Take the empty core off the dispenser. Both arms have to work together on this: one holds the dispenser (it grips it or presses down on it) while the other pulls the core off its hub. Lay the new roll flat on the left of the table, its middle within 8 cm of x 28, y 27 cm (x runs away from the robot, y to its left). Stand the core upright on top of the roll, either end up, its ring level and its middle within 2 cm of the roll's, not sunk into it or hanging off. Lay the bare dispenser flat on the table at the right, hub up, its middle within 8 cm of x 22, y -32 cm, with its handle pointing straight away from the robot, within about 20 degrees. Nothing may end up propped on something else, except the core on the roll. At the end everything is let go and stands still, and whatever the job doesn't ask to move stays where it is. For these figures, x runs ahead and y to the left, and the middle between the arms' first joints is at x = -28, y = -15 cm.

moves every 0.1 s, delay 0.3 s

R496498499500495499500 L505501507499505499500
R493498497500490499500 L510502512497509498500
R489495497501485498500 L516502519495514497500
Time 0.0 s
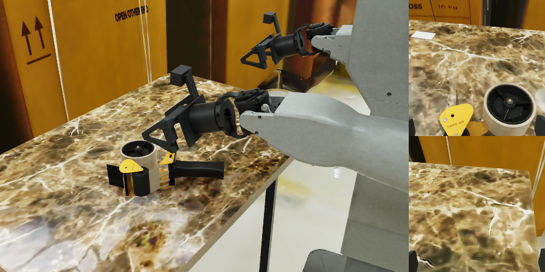C530 R532603551416536541545502590090e671594473 L474601440415534541544501590089e619595375

R488494498502482497500 L519501521493517496500
R487494498502481497500 L520502523493519496500
R486493499502481497500 L519502523493519497500
R486494499502481497500 L518502523493518497500
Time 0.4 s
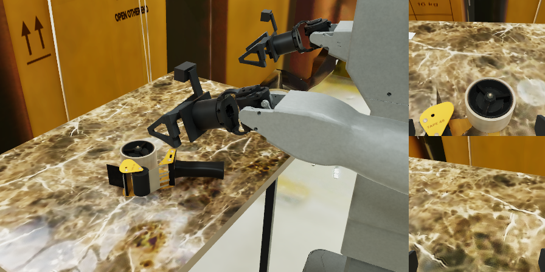C530 R529601548411537526529503596090e672595483 L478601446422538551555502583089e616594370

R486493498502481497500 L518500524494518497500
R486493499503481497500 L517499523494518497500
R486494498502481497500 L517500523493518497500
R485494498502481498500 L517500523493519498500
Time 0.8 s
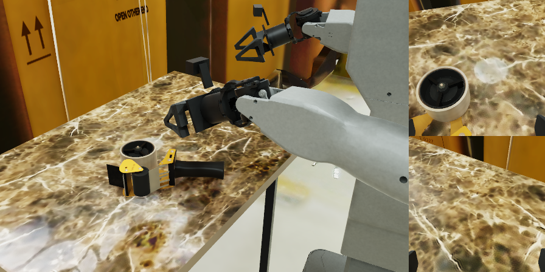C530 R524599546408539504505501600090e673595501 L487603455438546563573505568089e609593359

R485493500502481498500 L516499524494519498500
R484492499502481498500 L516500524494518498500
R483491500503482498500 L516501525494517498500
R482490500503482498500 L517503527494518498500
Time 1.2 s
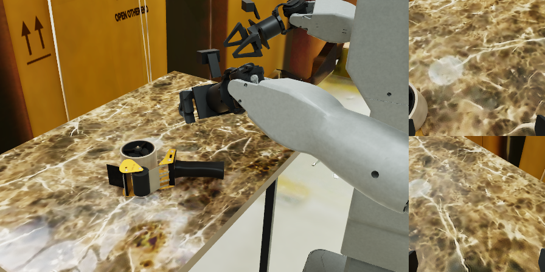C530 R518596543412542477474500597090e667592524 L497603467461554575590505543089e593593351

R482490499503481498500 L516503527494518499500
R488493503502489499500 L505500515496510500500
R487492504502491500500 L504500516496510500463
R487495498502487499500 L512505522495513499463
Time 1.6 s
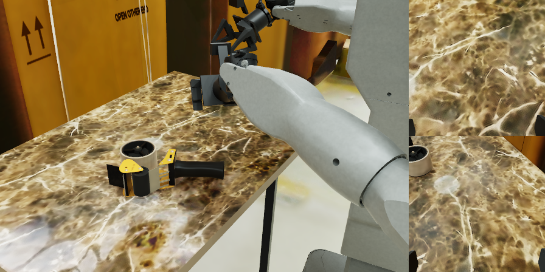C530 R512594540424545454449500586090e658587542 L507604479484561578598503518089e576593349

R489498495502488498500 L514504521496512499477
R485490502503490500500 L504499520498510501500
R484489502503487499500 L507503523497512501500
R486494499502488498500 L514505523497512499500
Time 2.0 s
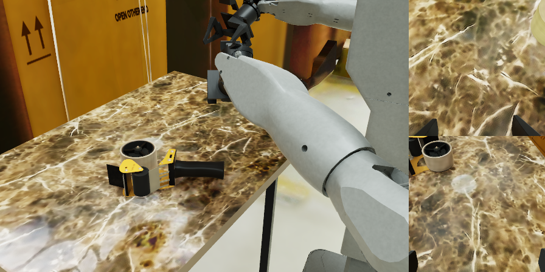C530 R507592539434548442434500575090e649583552 L514607488499565576600501500052e563592352

R483490502502489500500 L507501524498510501500
R483491500502488500500 L508502527498511501500
R483493497503488499500 L515503531498513500500
R481490499503489500500 L511503531499511501500
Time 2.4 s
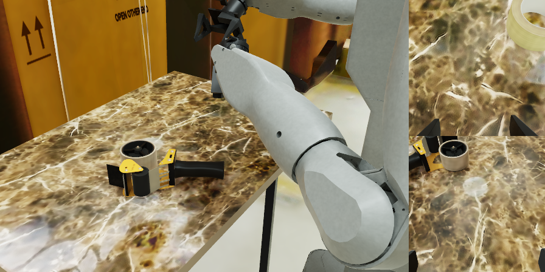C530 R503589538446550433422500563090e638580559 L519609495511568572599501484052e553592358

R481489498502489500500 L511503532499511501500
R480489497502488500500 L512504533499511501500
R487494497502493500500 L507501522499507501500
R486493497502493500500 L506501522499507501500
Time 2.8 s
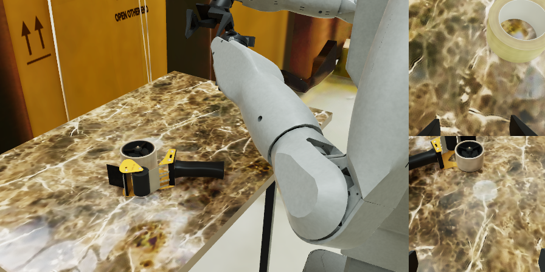C530 R497586537459553426412500548090e626576563 L526611507523570568595501468052e544593367

R488495496501491499500 L509504523499509500500
R486496497502491499500 L511506525499509500500
R484491497501493501500e477485509 L507500524500507501500
R491494497501495501500e488485511 L504499513500504501500
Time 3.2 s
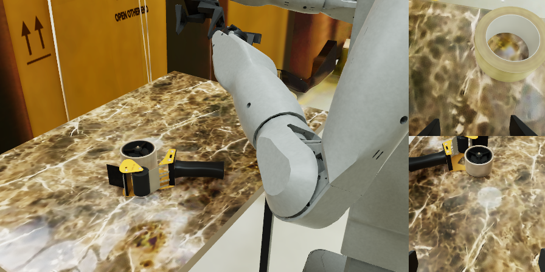C530 R493583536468554422407499538090e616574565 L531612515529571565591501458052e539593376

R493497500501497500500 L502499510500503500500
R495497505501498500500 L503502509499503500500
R496500502501497499500 L503504509499503500500
R496501497501497499500e493488508 L502501509499503501500
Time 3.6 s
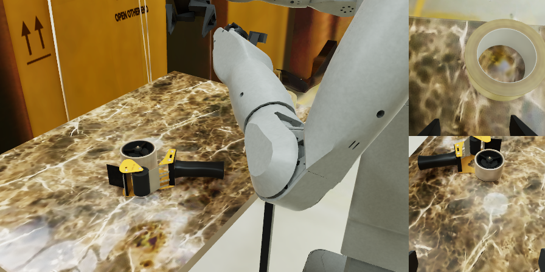C530 R488581533478556420403499526090e606569567 L536614524536571560585501448052e535592386

R495499498501497500500e494486510 L502499508500503500500
R495498501 L502500507
R495495504501499501500 L502501506499502500500
R496498502501498500500 L502502505499502500500
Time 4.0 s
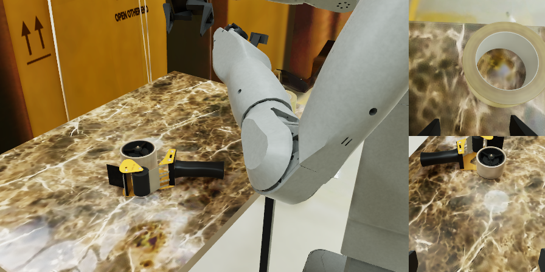C530 R487581533483557420402501521090e604566569 L537616527538572558583501444052e534592389

R498500499e496489507 L500500504
R499502499e499491507 L499499502
R499502502 L498500500
R499499504 L497500499
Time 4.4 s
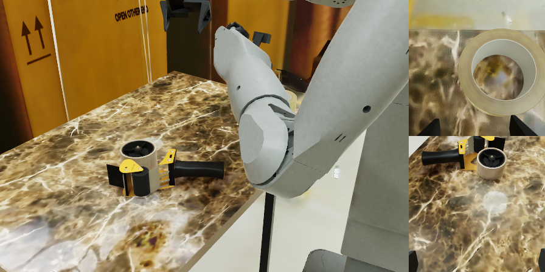C530 R486580534485558420402500519090e601563571 L539616529540572556581500441052e533592392

R500502501 L498500499
R500503500
R500502500
hold
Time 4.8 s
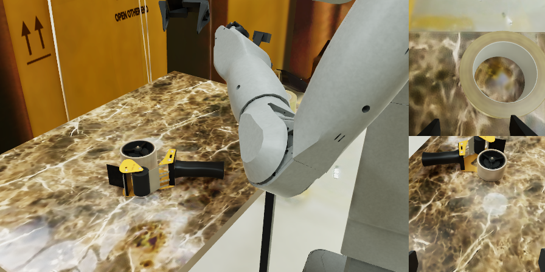C530 R485579534485557420402500518090e601561572 L539616530540572556581501441052e533592393

L505505511
L511510521
L516514530
L521515533
L517512528
L511518520
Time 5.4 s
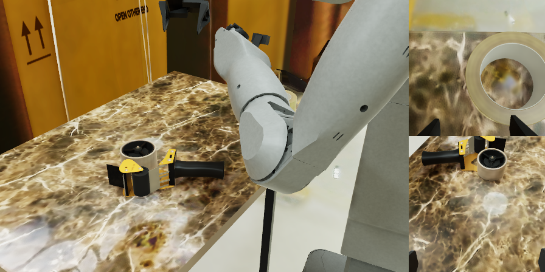C530 R485580534485558420402500518090e601561572 L540619534539573556581500442052e534593397

L508523515
L506528510
L505530506
L506519501
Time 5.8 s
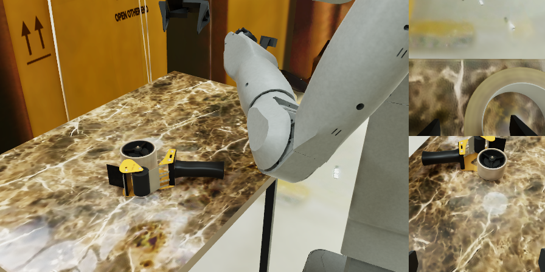C530 R485580534485558420402500518090e601561572 L546623543541572556581501441052e538594405

L505508500
L503503500499500500460
L502501500500500500460
L501501500500500500462
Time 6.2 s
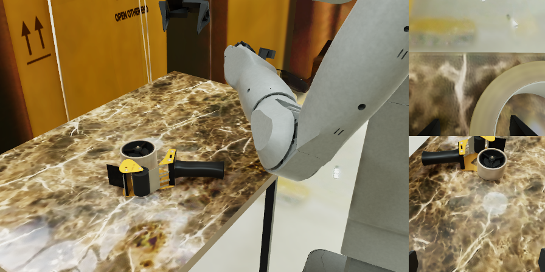C530 R485580534485558420402500518090e601561572 L546633546540572556581501441052e541595408

L500502499500500500478
L501502500500500500478
L501502500500500500478
L500493499
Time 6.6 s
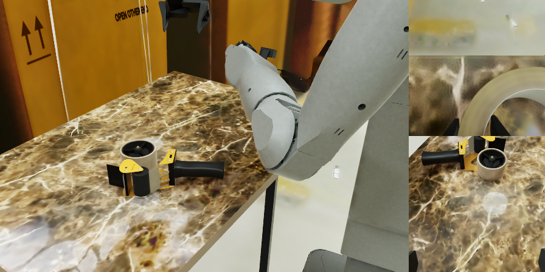C530 R485580534485558420402500518090e601561572 L547632546540572556581501441023e541595408

L500485499
L496473495
L492462491
L488463490
L485468492
L492481496
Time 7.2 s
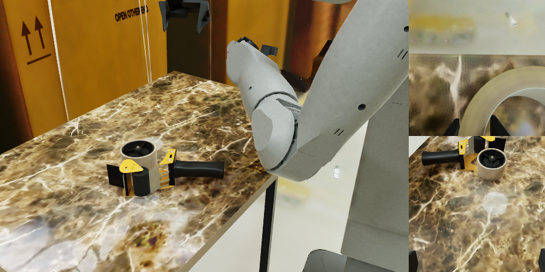C530 R485580534485558420402500518090e601561572 L548629544540573555581500441023e540595407

L500489499
L501494500
L503493502
L503493502
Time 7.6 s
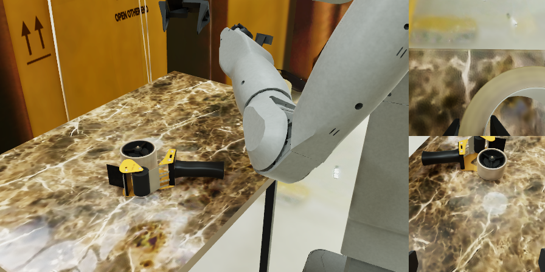C530 R485580534485558420402500518090e601561572 L542621541539573556581501442023e536593404

L503493502
L502494502
L501496502
L500498501
hold
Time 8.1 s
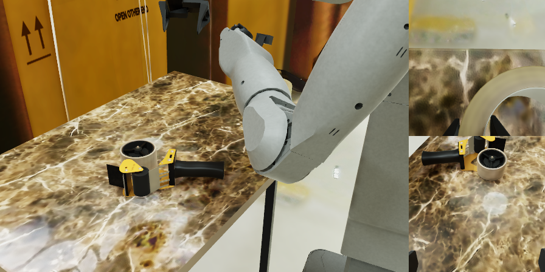C530 R485580534485558420402500518090e601561572 L543621540540573555581500442023e536593404

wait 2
L490496490500501500490
L479493479500502500490
L481494483
Re501492507 L473500479499500502490
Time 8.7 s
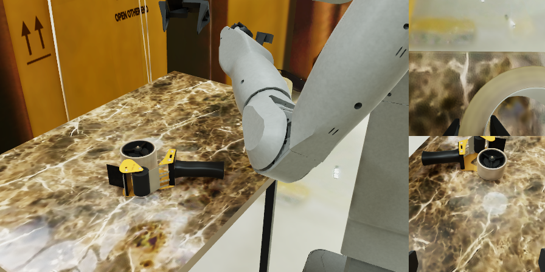C530 R485580534485558420402500518090e601561572 L543620541540573556581500441023e536593404

Re501490508 L475499476
R501499503 L476494472499503500490
R499495504 L480495480
L475497479
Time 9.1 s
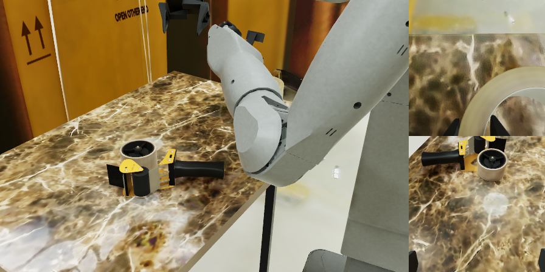C530 R485581532485558420402500518090e601560573 L535617534542573555579500439023e531591398

R501503498 L475496476500501501490
R501502498e501491507 L475494471
Re501490508 L479497479
R500499503 L476499478
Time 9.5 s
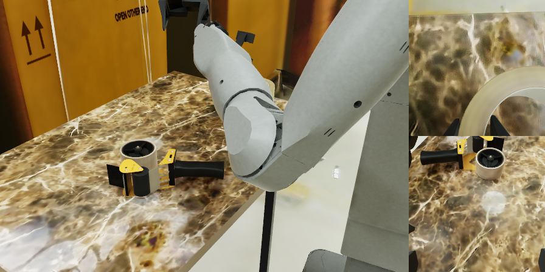C530 R485579534484558420402499519090e601558574 L528614526543573553578500437023e526588391

R497495504 L476499475
L475496471
R501503497 L479499478
R501505492500497500487e497493503 L478502476
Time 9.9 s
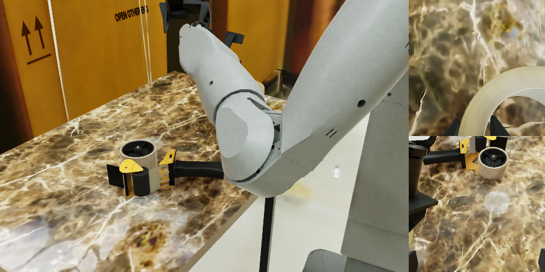C530 R485580534485558420402500519090e602557575 L519612518544573553577500436023e523586384

R500506487501494501487e492493502 L477501474
R498504487503492502493 L475499471500498499490
R496497493502495502500 L479501477
R496499488502494502500 L479503475498497500490
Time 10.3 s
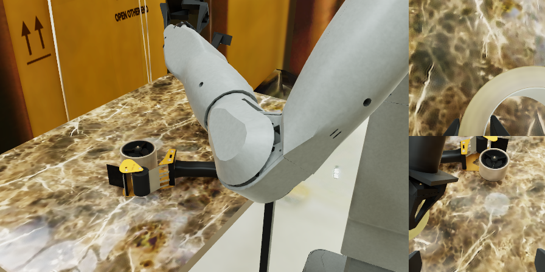C530 R485581533486558420401500517084e601556576 L511611510543573553577501436023e521583378

R498504483502492502500 L480504473498497500490
R499507479503490502500 L477503470499497499490
R499505483501493501500e488493500 L481503477499497500490
R498504483502492501500e486491500 L479504475499496500490
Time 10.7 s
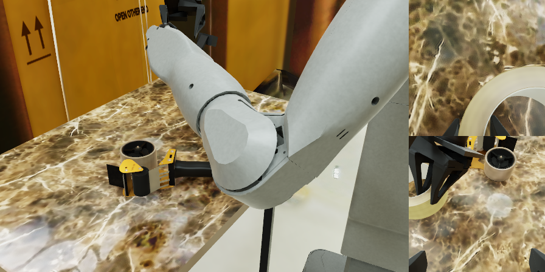C530 R485582529491561421400496508076e598554576 L502609501542573555579501438023e519580371

R495502483503490503500 L478504473499496500490
R494501481504488504500 L475502470500495500490
R496502483502492502500 L481506476498496500490
R498505479502491502500e484492497 L480506475498495500490
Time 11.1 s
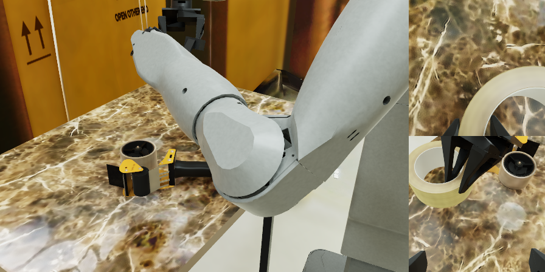C530 R485586521501563422400495495076e593554574 L494608493540572556581501441023e519577364

R499507478503489502500e483490497 L477505473499494500490
R497506478505488503500 L475502470500494499490
R493498487503493503500 L480506475498496500490
R495499482502492503500 L480506475498495500490
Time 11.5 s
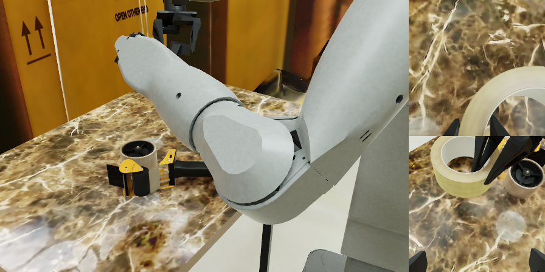C530 R485589514509566426402492481076e586552572 L486608484537573558584501446023e519575358

R499506479503489502500e482490494 L477505473499494500490
R500510476504488502500e479488493 L475503470500494500490
R498504482502492502500 L481506475499495500490
R493497483502492503500 L480506474498495500490
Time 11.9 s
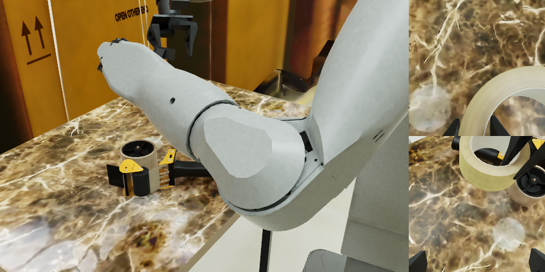C530 R483590508515570430405489469076e580550570 L477608476533573560587501452023e520572353

R494501482503490503500 L478505473499494499490
R496507479504488503500e477487490 L475503470499493499490
R498505481502492502500e482485495 L481505476499495500490
R498504481503491502500 L480505474499495500490
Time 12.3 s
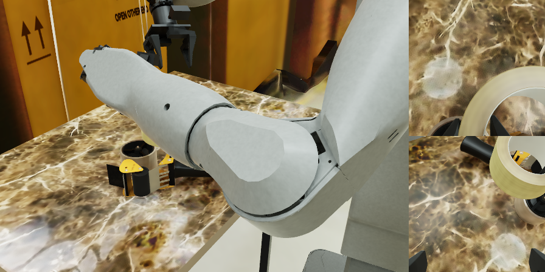C530 R482593500522573436411488456076e574548567 L469608467529572563591501458023e520570348

R493498481503490504500 L478504473499495500490
R494502477504488504500 L474504469499493500490
R497504482502492501500e482486491 L481505476499495500490
R499506480502491501500e481484491 L480504475499495500490
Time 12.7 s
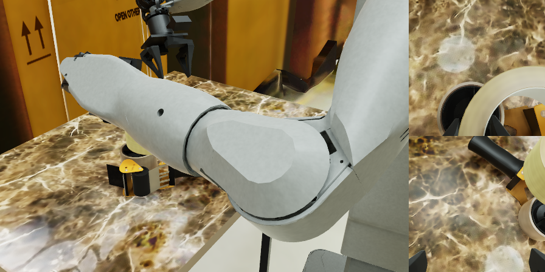C530 R482596493528577442418488444076e567544563 L461608458525572565593501464023e521568344

R497506482504490503500 L478504473499495500490
R492501480504489504500 L474503469499493499490
R496500484502492502500 L481503475499495499490
R499505480503491502500e483489486 L481506475499496500490
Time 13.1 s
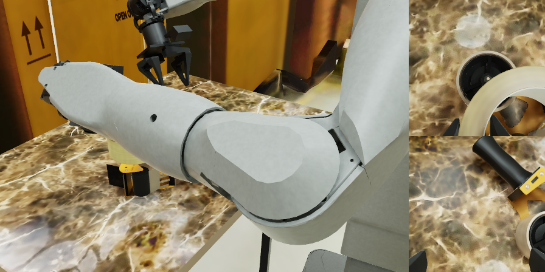C530 R482600485534579450427489433076e560541559 L452608450520572566595501470023e521566341

R499508479504489502500e481488484 L479509473499496500490
R498508477504488503500 L475510469499494499490
R494499481502492503500 L481508476499495500490
R496501481502491502500 L482513477499497500490
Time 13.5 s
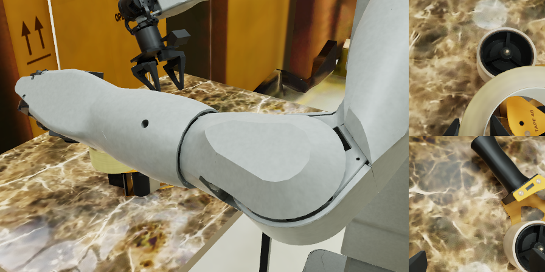C530 R481602479537583458436490424076e554539553 L444609442516572567597501476023e521564339

R497506480503490502500 L482518477
R498509478505488502500 L478523473499498499490
R500505483503492502500 L482516481499497500490
R499504480502491502500 L485517485
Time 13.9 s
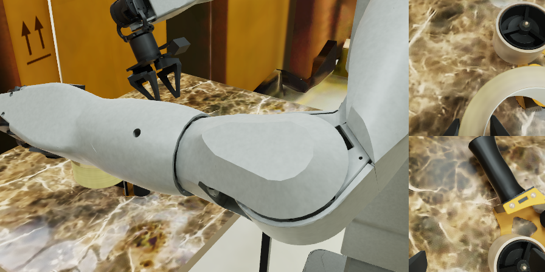C530 R479603472539586466447490416076e549537547 L437612433513572568598501480023e521564339

R498506478503489502500 L484521486
R496508479504489503500 L482526483
R499506483503492502500 L487520485
R500504480502491502500 L492516491
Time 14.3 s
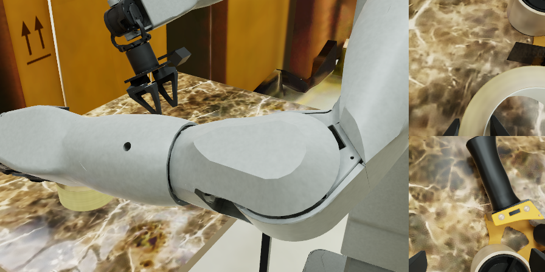C530 R478606465540588475459493409076e544537539 L430620426513572568598501481023e520564341

R498505482503491502500 L494514496
R498506484504491502500 L495516496
R499504486502493501500 L497515496
R499503488502494501500 L498510497
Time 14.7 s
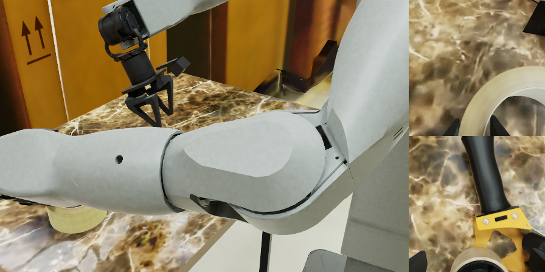C530 R478608458540590482470494405076e541537532 L426627421512573567598500482023e518566345

R499503492502496501500 L497506498
R499503493502496501500 L499507497
R499503493502496501500 L499507498
R499503494502496501500 L500508497
